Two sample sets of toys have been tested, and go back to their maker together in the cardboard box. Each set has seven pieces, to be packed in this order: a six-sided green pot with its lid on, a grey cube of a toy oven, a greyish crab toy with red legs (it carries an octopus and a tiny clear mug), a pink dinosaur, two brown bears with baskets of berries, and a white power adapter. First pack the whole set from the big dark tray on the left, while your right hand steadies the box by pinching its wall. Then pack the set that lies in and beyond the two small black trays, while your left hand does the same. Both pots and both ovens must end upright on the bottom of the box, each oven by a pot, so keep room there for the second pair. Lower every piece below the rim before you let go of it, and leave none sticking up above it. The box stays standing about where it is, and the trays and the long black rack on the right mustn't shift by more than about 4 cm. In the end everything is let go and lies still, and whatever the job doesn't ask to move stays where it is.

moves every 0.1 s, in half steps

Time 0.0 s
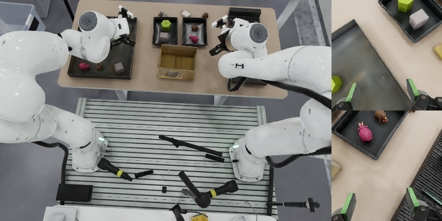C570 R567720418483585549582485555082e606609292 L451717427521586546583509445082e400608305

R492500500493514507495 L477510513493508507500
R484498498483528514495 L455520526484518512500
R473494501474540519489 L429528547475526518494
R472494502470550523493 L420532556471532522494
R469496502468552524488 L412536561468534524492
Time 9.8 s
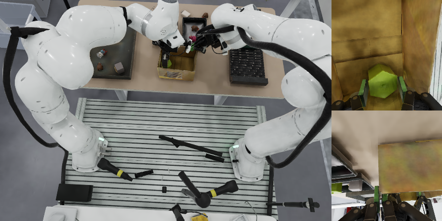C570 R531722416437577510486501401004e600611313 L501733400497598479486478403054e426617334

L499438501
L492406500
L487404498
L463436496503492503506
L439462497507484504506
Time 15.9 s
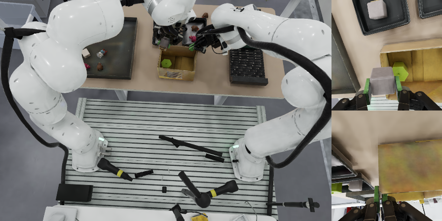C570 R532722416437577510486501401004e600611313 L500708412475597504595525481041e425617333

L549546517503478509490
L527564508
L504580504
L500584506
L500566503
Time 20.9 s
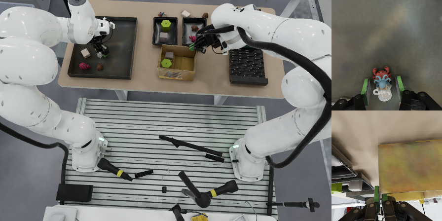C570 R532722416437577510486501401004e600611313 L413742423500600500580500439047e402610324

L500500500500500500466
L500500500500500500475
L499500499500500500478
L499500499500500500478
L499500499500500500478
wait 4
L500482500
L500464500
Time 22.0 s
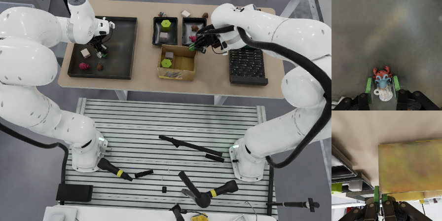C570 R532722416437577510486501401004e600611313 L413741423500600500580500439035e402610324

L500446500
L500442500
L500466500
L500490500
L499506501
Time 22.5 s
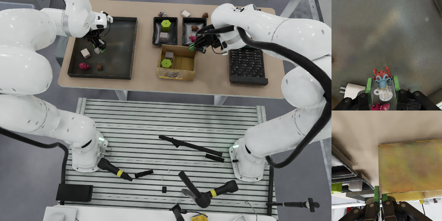C570 R532722416437577510486501401004e600611313 L413731422501600500579499439035e401609317

L498504504
hold
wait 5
L533490491499492501490
L563480482500484503490
L601466471500478506490
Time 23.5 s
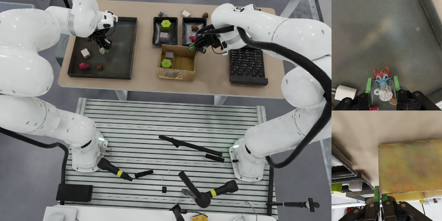C570 R532722416437577510486501401004e600611313 L422729420499600500584501446035e402609316

L611460464498472507490
L620458464498472507490
L621460466498470507490
L618460465500470506490
L621460466498470507490
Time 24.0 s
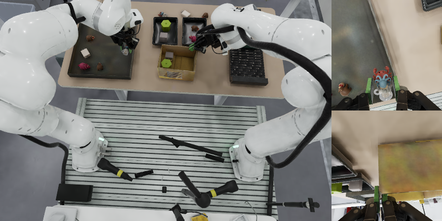C570 R532722416437577510486501401004e600611313 L451719412494600499595506469035e405608313

L624464466498470507490
L624466466498470507490
L624474466497470506490
L624478466497470506490
L628490467496470507490
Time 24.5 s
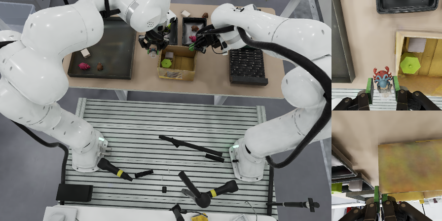C570 R532722416437577510486501401004e600611313 L488711402489599495599511500035e416611322

L628496467496470507490
L615504471496472507490
L603510475497474506490
L566536482498484504490
L540560490499494501490
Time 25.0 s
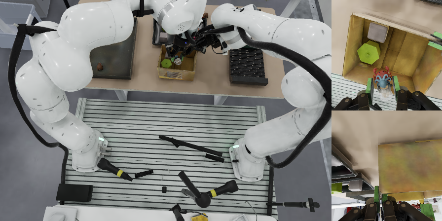C570 R532722416437577510486501401004e600611313 L514717395486598490597516520035e429619335

L511582498
L503586500
L499570499
L500552500
L500534503
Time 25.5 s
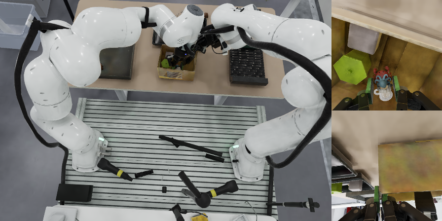C570 R532722416437577510486501401004e600611313 L515735395486598489597516521035e432622340

L499530501
L500516500501500501514
L500502500501500501508
L500494500500500500508
L497496500
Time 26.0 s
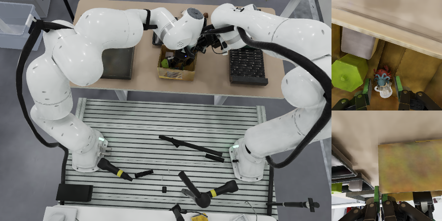C570 R532722416437577510486501401004e600611313 L515738395486599490596516521042e433623341

L497498497
hold
hold
hold
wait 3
L500466500
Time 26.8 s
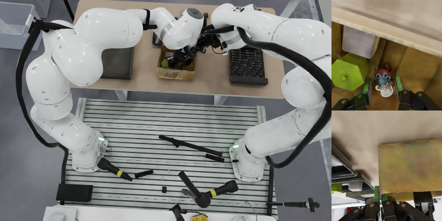C570 R532722416437577510486501401004e600611313 L515737395486598489597516521042e433623340

L499432499
L494394500
L493388498
L469420502500492500500
L443450504501482499500
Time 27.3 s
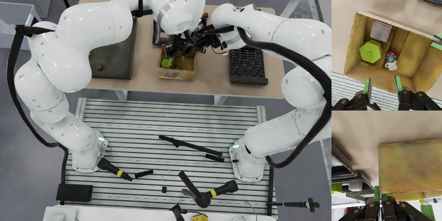C570 R532722416437577510486501401004e600611313 L511713395487599489596516525042e426617332

L399486507503472497510
L378496505504466496510
L363506503506464495512
L367508504506464495500
L367514504504464496500
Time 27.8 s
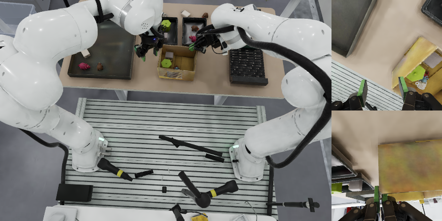C570 R532722416437577510486501401004e600611313 L481712396493599489585512552057e411609317

L367518507506464497500
L368526509507464499500
L371530506507464499500
L371534506507464499500
L368534509507464499500
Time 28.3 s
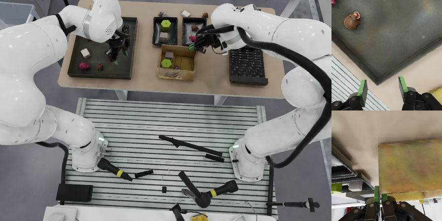C570 R532722416437577510486501401004e600611313 L442719398498600493559507581057e401608301

L368534509507464502500
L368534509507464502500
L368534509507464502500
L368534509506464500500
L375532510506468500500
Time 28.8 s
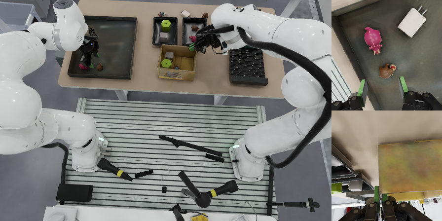C570 R532722416437577510486501401004e600611313 L410727400501600497530503595057e398609295

L384530511507470502500
L415524509504478502500
L442516505501484501500
L477506505500494503500
L490502504
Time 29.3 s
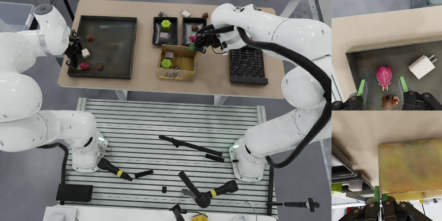C570 R532722416437577510486501401004e600611313 L390732401501600500512500599057e398609298

hold
hold
hold
L500520503
L501538504501496501500
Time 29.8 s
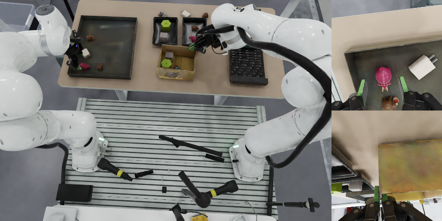C570 R532722416437577510486501401004e600611313 L390735401500600500512500599057e398608299

L501542504
L500528503
L499508501500500500460
L500502500500500500460
L500500500500500500460
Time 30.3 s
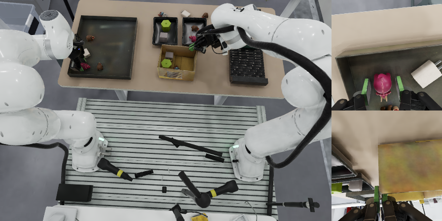C570 R532722416437577510486501401004e600611313 L390740402500600500511500599042e398608304

L500500500500500500467
L500500500500500500475
L500500500500500500482
L500500500500500500482
L500500500500500500482
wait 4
L500484500
L500466500
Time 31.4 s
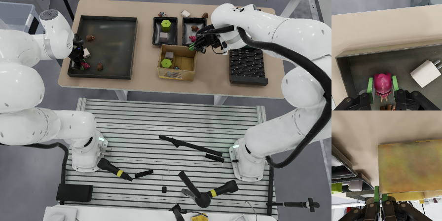C570 R532722416437577510486501401004e600611313 L390739402499600500511500599031e398608303

L501444499
L500438497
L500464497
L500492497
L500506497
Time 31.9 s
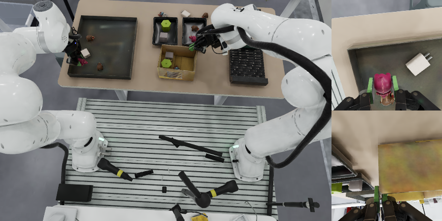C570 R532722416437577510486501401004e600611313 L390729402500600500511500599031e398609296

hold
hold
hold
L534490498500516500490
L568482496500534500490
L611470492500548500490
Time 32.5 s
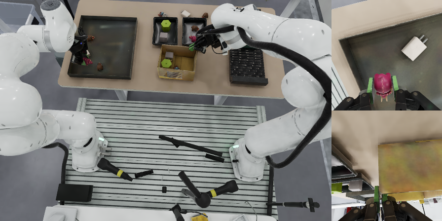C570 R532722416437577510486501401004e600611313 L400727402499600501529500596031e398609294

L625466492499556499490
L635464491499560499490
L633466493500560500490
L633466493500560500490
L633466493499562499490
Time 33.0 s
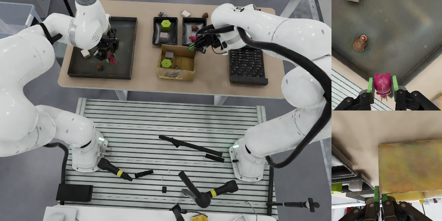C570 R532722416437577510486501401004e600611313 L436717399500600502577499564031e397609293

L633466496499562499490
L633468496500560500490
L636474493499560501490
L635478494497560500490
L635486497497560500490
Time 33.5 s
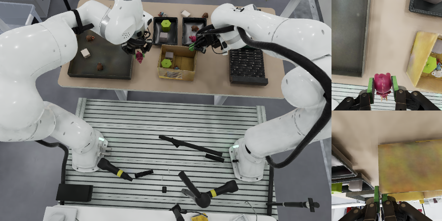C570 R532722416437577510486501401004e600611313 L469711397501600502599499516031e402608303

L636490496500562500490
L637498494500562500490
L637502497499560501490
L613512501499552501490
L593516500500546500490
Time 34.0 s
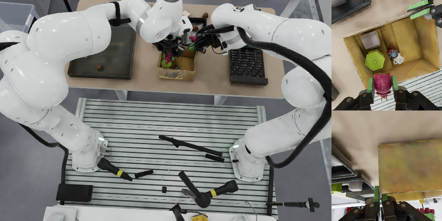C570 R532722416437577510486501401004e600611313 L505711396502600501592499461031e416611319

L548544501500526500490
L524570502
L506576503
L504560502
L499536501
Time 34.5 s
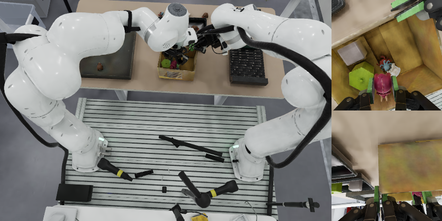C570 R532722416437577510486501401004e600611313 L512725395502600501587498451031e422614327

L499532501
L501520501501500501514
L501508501501500501508
L501498501500500500508
hold
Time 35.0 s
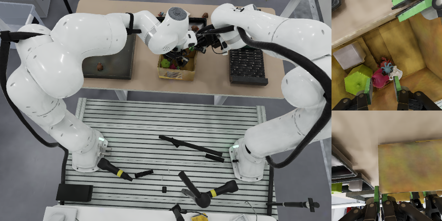C570 R532722416437577510486501401004e600611313 L512729396502600501587499451038e424615328

hold
hold
hold
hold
L500466500
L501432499
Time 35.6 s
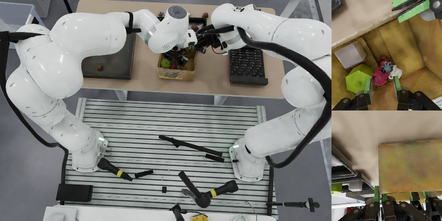C570 R532722416437577510486501401004e600611313 L512725396502600501587499451038e423614327

L490416501
L479430504500502500500
L447470522500510500505
L421490536500516500505
L390502546500518500511
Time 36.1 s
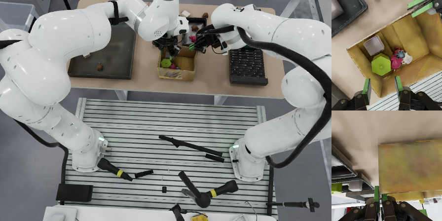C570 R532722416437577510486501401004e600611313 L499713401502600501582499443044e415611321

L382500550500520500507
L375502551500522500506
L378506551500522500500
L378514551500522500500
L380518553500522500500
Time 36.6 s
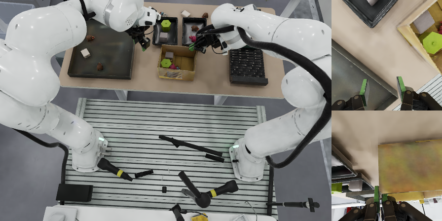C570 R532722416437577510486501401004e600611313 L469714414501600500570499429051e408609317

L380524553500522500500
L380528553501522501500
L381530554503522500500
L382532556501522501500
L381532554500522500500
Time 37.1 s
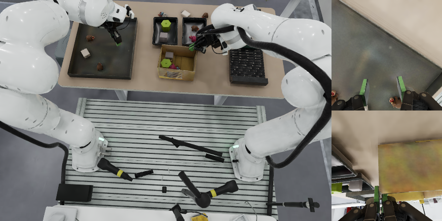C570 R532722416437577510486501401004e600611313 L436721427501600500554499416051e404609321

L381532554500522500500
L382530556500522500500
L382532556501522501500
L392528555501520501500
L398528549500520500500
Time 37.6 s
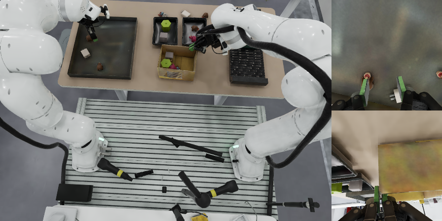C570 R532722416437577510486501401004e600611313 L402730442500600500534500406051e403613333

L428518537500514500500
L451514527500508500500
L484506512
L494502505
hold
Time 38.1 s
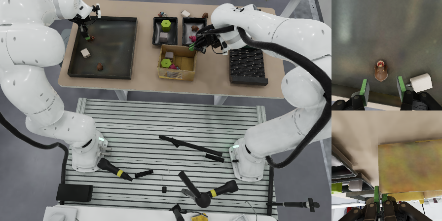C570 R532722416437577510486501401004e600611313 L393732447500600500529500404051e402615339

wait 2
L500522503500512500500
L500542508501524499500
L498548510501514499500
L498534507
L501510501500500500460
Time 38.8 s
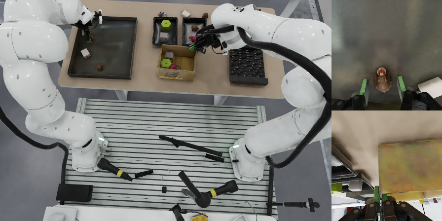C570 R532722416437577510486501401004e600611313 L393740448500600499519499402049e403617343

L501500501500500500460
L499500501501500501460
L499500501501500501467
L499500501500500500475
L499502499500500500478
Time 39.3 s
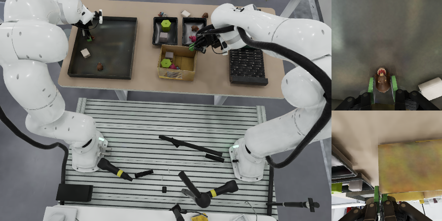C570 R532722416437577510486501401004e600611313 L393740448500600500519500402028e402617343

L500502500500500500478
L500502500500500500478
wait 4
L500484500
L500466500
L499442499
L500434497
L499460499
L499488499
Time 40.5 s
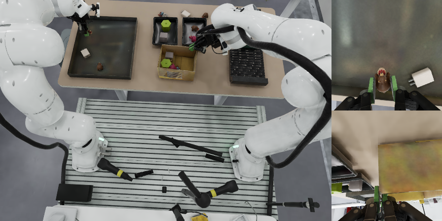C570 R532722416437577510486501401004e600611313 L393730448500600500519500402028e402615338

hold
hold
L500496503
L499496501
hold
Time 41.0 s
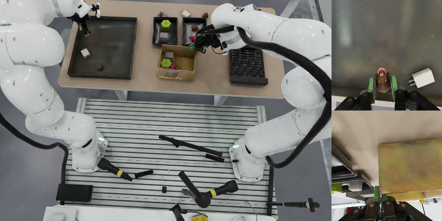C570 R532722416437577510486501401004e600611313 L393730448500600500519500402028e402614338

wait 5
L532490484501492501490
L562482469500484503490
L598470449500476503490
L608468442500470503490
L614466437501470504490
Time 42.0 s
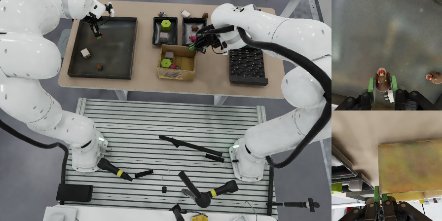C570 R532722416437577510486501401004e600611313 L411724439499600500536500407028e403611329

L617466437500470506490
L615466438500468506490
L615468441500468506490
L615468438501470504490
L614468440501470504490
